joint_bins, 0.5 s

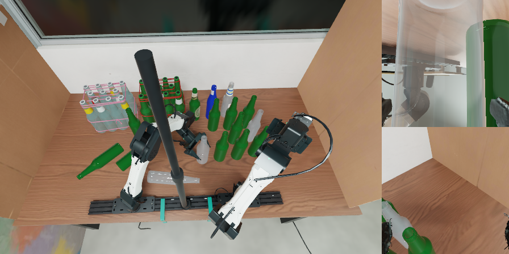R joints -45 43 73 -53 -2 0, 168 -410 405, 67 -64 -38, -69 -72 0, 91. L joints -37 126 92 -61 58 -85, 239 -95 101, -53 -65 -54, 78 -62 -1, 90. Camera -200 -23 1008, 55 -1 -84, -4 -100 -1

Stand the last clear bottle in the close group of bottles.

128 128 128 128 128 128 251 139 127 148 104 127 143 252
